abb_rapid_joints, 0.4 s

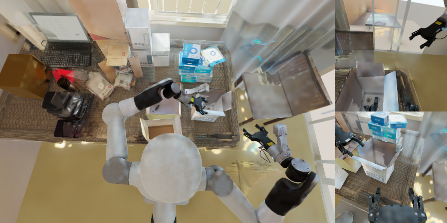R joints -69 43 108 -123 54 59 65, 256 -434 352, 76 30 -58, 37 -93 1, 69. L joints -85 14 74 -83 -69 45 -35, 385 -202 301, -10 -84 -53, -99 5 10, 69. Camera 80 10 1119, 30 2 -95, 7 -100 0
T_ROB_R: MoveAbsJ [-68.5,43.1,108.2,-123.3,54.3,58.5,65.1], vmax, fine, tool0;
T_ROB_R: g_MoveTo 69.4;
T_ROB_L: MoveAbsJ [-85.5,13.9,74.0,-83.1,-68.9,45.0,-34.9], vmax, fine, tool0;
T_ROB_L: g_MoveTo 68.9;

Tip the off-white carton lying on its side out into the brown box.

T_ROB_L: MoveAbsJ [-85.0,13.0,74.4,-82.2,-68.6,44.5,-34.7], vmax, fine, tool0;
T_ROB_L: g_MoveTo 69.4;
